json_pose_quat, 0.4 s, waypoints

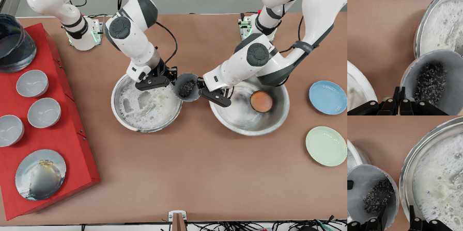R 431 -16 258, 2 37 -93, 1 -93 -37, 37. L 459 129 224, -13 -33 -94, -32 -88 35, 5. Camera 850 1 1046, -33 0 -95, 2 100 -1
{"right": {"position": [0.431, -0.016, 0.258], "rotation": [0.186, -0.982, -0.005, -0.011], "gripper": 0.037}, "left": {"position": [0.459, 0.129, 0.224], "rotation": [0.175, 0.969, -0.172, -0.035], "gripper": 0.005}}

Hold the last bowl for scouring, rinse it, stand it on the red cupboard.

{"right": {"position": [0.438, -0.003, 0.236], "rotation": [0.183, -0.983, -0.009, -0.014], "gripper": 0.036}, "left": {"gripper": 0.000}}
